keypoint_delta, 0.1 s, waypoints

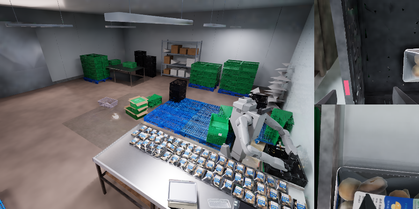R 1563 1612 1160, 39 90 -20, -51 3 -86, 0. L 1678 1609 1344, -7 100 -1, 53 4 85, 53. Base. Camera 1727, 0 45 89, 100 0 0

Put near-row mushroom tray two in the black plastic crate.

R486501486507497508509499508 L488500485504502495504498485 B500500500
